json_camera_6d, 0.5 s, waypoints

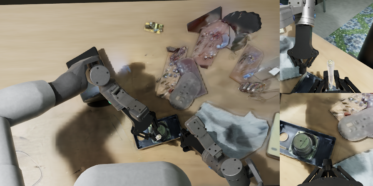R 141 126 1133, -44 -37 82, 78 -61 15, 0. L 49 131 1051, 66 71 24, -68 70 -20, 12. Camera 1172, 0 -24 -97
{"right": {"position": [0.141, 0.126, 1.133], "rotation": [-0.448, -0.701, -0.555, 0.776, -0.613, 0.148], "gripper": 0.000}, "left": {"position": [0.049, 0.131, 1.051], "rotation": [0.317, 0.032, -0.948, -0.681, 0.704, -0.204], "gripper": 0.012}}

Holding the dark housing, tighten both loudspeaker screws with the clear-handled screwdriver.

{"right": {"position": [0.151, 0.131, 1.103], "rotation": [-0.444, -0.700, -0.560, 0.777, -0.612, 0.148], "gripper": 0.029}, "left": {"position": [0.058, 0.144, 1.003], "rotation": [0.592, 0.023, -0.805, -0.483, 0.810, -0.332], "gripper": 0.000}}
